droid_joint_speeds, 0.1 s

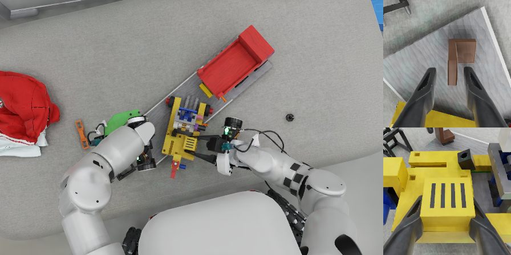R joints -32 -28 65 19 32 16 -13, 249 -9 51, 39 86 -32, 90 -43 -7, 30. L joints -85 18 -118 26 113 26 -50, 294 111 49, 1 10 -99, 100 0 1, 23. Camera 204 9 1023, 9 -3 -100, -22 -97 1

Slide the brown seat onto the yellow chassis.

[0.00, 0.00, 0.00, 0.00, 0.00, 0.00, 0.00, 1.00, 0.02, -0.03, -0.04, 0.06, 0.00, 0.00, 0.06, 0.48]
